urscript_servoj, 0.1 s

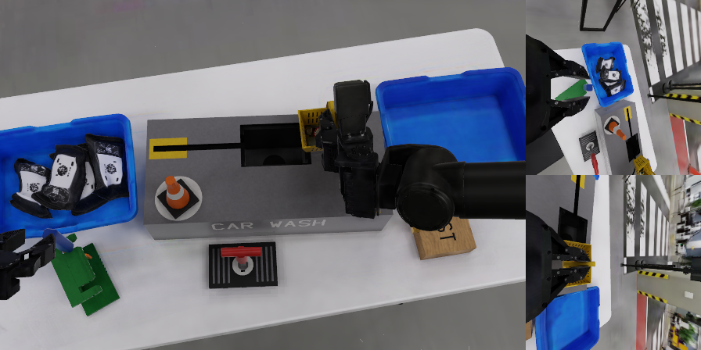R joints 89 -138 -67 -111 -116 -7 -67, 572 -130 226, 75 -9 -65, -7 -100 5, 12. L joints -63 99 -69 -121 93 43 5, 424 397 242, 54 -18 -82, -32 -95 0, 43. Camera 139 71 1118, 36 -6 -93, -16 -99 0
servoj([1.5574, -2.4071, -1.1661, -1.9367, -2.0253, -0.1220, -1.1646]) # right
rq_move(225) # right
servoj([-1.0999, 1.7221, -1.2020, -2.1041, 1.6238, 0.7508, 0.0872]) # left
rq_move(150) # left

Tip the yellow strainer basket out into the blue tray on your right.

servoj([1.5267, -2.3009, -1.1152, -1.9948, -1.9571, -0.1187, -1.1234]) # right
rq_move(255) # right
rq_move(148) # left
